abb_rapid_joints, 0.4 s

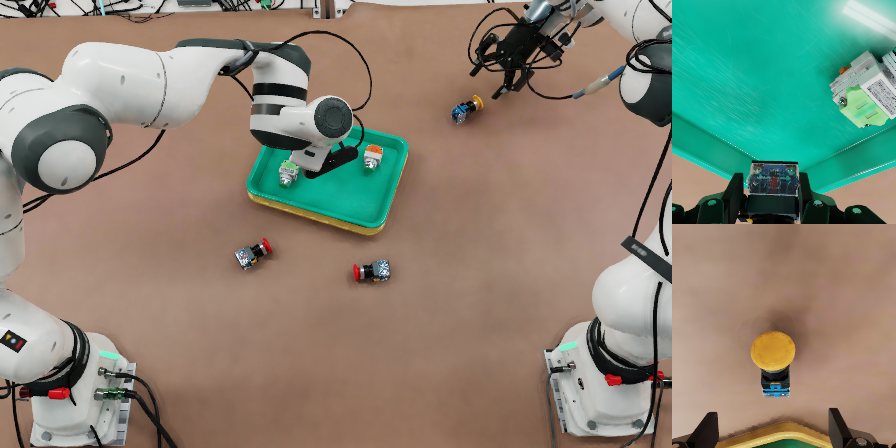R joints -10 49 14 -78 27 102 50, 632 -364 92, -35 57 -74, -86 -52 1, 80. L joints -30 36 -25 -103 64 127 59, 509 65 100, 51 21 -84, -43 90 -4, 43. Camera -242 -20 1168, 43 1 -90, -2 -100 -2
T_ROB_R: MoveAbsJ [-9.5,49.3,13.7,-77.8,26.8,102.1,49.6], vmax, fine, tool0;
T_ROB_R: g_MoveTo 80.3;
T_ROB_L: MoveAbsJ [-30.2,35.9,-24.6,-103.0,63.8,127.1,59.2], vmax, fine, tool0;
T_ROB_L: g_MoveTo 42.6;

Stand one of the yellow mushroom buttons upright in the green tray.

T_ROB_R: g_MoveTo 79.9;
T_ROB_L: MoveAbsJ [-32.1,40.6,-22.0,-100.1,66.8,125.8,58.3], vmax, fine, tool0;
T_ROB_L: g_MoveTo 3.1;
